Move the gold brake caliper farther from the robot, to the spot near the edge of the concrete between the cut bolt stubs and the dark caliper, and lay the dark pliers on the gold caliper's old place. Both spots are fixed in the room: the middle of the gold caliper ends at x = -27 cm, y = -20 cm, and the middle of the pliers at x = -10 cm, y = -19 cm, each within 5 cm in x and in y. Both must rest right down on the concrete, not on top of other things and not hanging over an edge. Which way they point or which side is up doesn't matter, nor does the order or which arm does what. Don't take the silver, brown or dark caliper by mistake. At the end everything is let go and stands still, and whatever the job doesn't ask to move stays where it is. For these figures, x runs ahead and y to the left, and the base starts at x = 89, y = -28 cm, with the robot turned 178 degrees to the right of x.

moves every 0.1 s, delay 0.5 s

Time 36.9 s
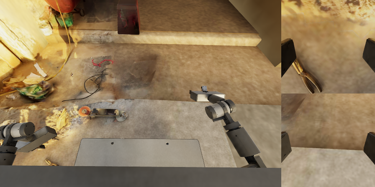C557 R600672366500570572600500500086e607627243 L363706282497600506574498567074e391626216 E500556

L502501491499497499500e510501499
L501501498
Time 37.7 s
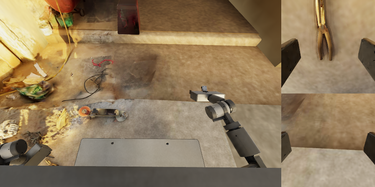C557 R600672366500570572600500500086e607627243 L367706261500600500553500585067e403625204 E500556

L503525490501493500500
L503527491500495500500
L502526495
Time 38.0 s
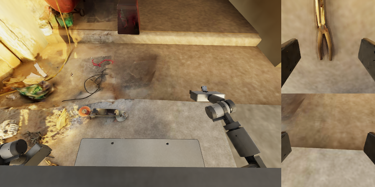C557 R600672366500570572600500500086e607627243 L366706261499600500553501585067e403625204 E500556

L501521498
L500516499
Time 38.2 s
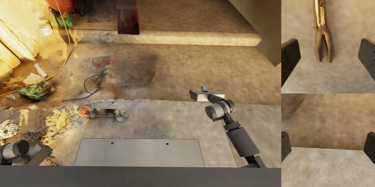C557 R600672366500570572600500500086e607627243 L367709260499600501551500586067e404625204 E500556

L500511501e492500499
L500509501e491499498
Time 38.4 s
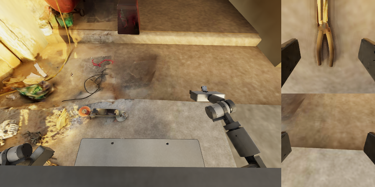C557 R600672366500570572600500500086e607627243 L368716258499600501547500588067e406625203 E500556

L499505500
hold
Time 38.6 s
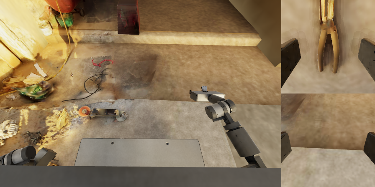C557 R600672366500570572600500500086e607627243 L368720257499600500546500589067e406625204 E500556

hold
hold
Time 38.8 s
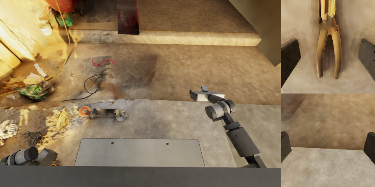C557 R600672366500570572600500500086e607627243 L369723257499600501546500589067e406625204 E500556

L500500500500499500460
L500500500500499500460
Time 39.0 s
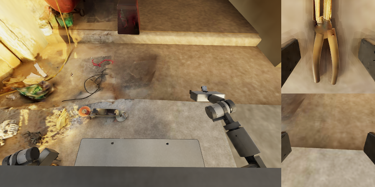C557 R600672366500570572600500500086e607627243 L368724257499600501546500589067e404625204 E500556

L500500500500500500460
L500500500500500500468
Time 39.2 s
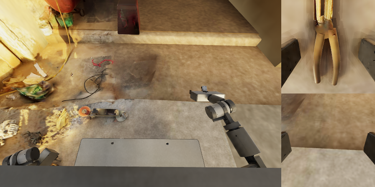C557 R600672366500570572600500500086e607627243 L368724257499600501546500589067e404625204 E500556

L500500500500500500469
L500500500500500500469
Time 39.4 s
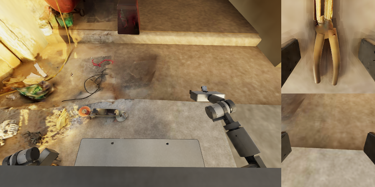C557 R600672366500570572600500500086e607627243 L368724257499600501546500589046e404625204 E500556

L500500500500500500469
L500494500
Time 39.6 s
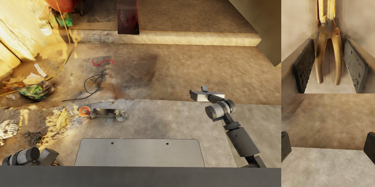C557 R600672366500570572600500500086e607627243 L368724257499600501546500589032e404625204 E500556

L500488500
L502478505
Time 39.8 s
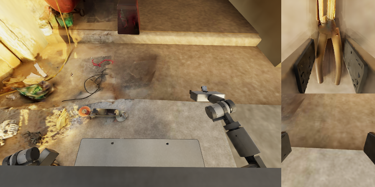C557 R600672366500570572600500500086e607627243 L368724257499600501546500589032e404625204 E500556

L503469509
L510479528
L517492545
L520497556
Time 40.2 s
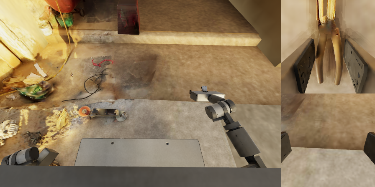C557 R600672366500570572600500500086e607627243 L368722258499600501546500589032e404625203 E500556

L520498557e495509543
L520499557e493506543
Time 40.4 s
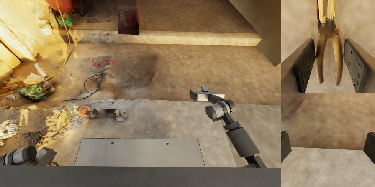C557 R600672366500570572600500500086e607627243 L369715259499600501546500589032e405625204 E500556

L519501555
L516505547
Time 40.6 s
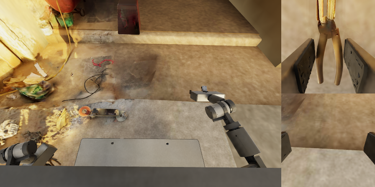C557 R600672366500570572600500500086e607627243 L372713268499600501546500589031e405627210 E500556

L513509540
L509509527
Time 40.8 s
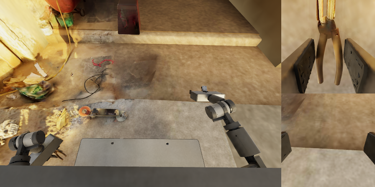C557 R600672366500570572600500500086e607627243 L376713277499600500546500589031e405628216 E500556

L505505518
L502502508
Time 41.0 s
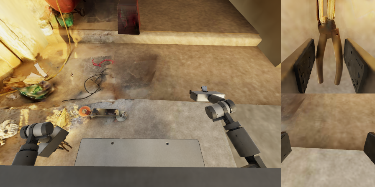C557 R600672366500570572600500500086e607627243 L381714291499600500546500589031e404629228 E500556

L501500503e495500501
Le495500499
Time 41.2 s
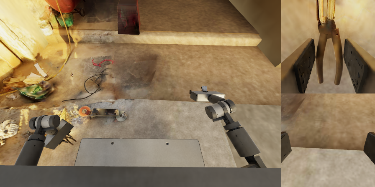C557 R600672366500570572600500500086e607627243 L384716299499600500546501589031e404629235 E500556

hold
hold
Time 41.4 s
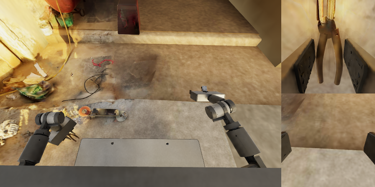C557 R600672366500570572600500500086e607627243 L385717302499600500546500589031e404629238 E500556

hold
L500505500
